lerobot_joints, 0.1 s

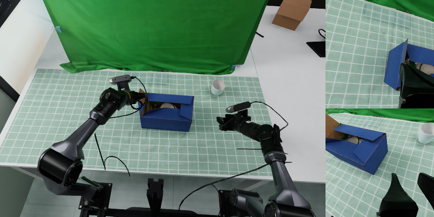R joints -7 66 -42 47 40 -58, 305 -228 191, 62 40 -67, 43 -89 -14, 39. L joints -23 84 -70 9 44 -38, 374 167 203, 57 -13 -81, 10 -97 23, 0. Camera -121 29 938, 52 1 -85, 6 -100 3
{"right_j1.pos": -6.8, "right_j2.pos": 66.0, "right_j3.pos": -41.9, "right_j4.pos": 46.7, "right_j5.pos": 40.1, "right_j6.pos": -58.2, "right_grip.pos": 39, "left_j1.pos": -22.5, "left_j2.pos": 84.1, "left_j3.pos": -70.4, "left_j4.pos": 9.1, "left_j5.pos": 43.8, "left_j6.pos": -37.7, "left_grip.pos": 0}

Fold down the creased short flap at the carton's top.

{"right_j1.pos": -6.8, "right_j2.pos": 66.0, "right_j3.pos": -41.9, "right_j4.pos": 46.7, "right_j5.pos": 40.1, "right_j6.pos": -58.2, "right_grip.pos": 40, "left_j1.pos": -14.9, "left_j2.pos": 83.7, "left_j3.pos": -67.2, "left_j4.pos": -5.5, "left_j5.pos": 37.0, "left_j6.pos": -9.2, "left_grip.pos": 0}
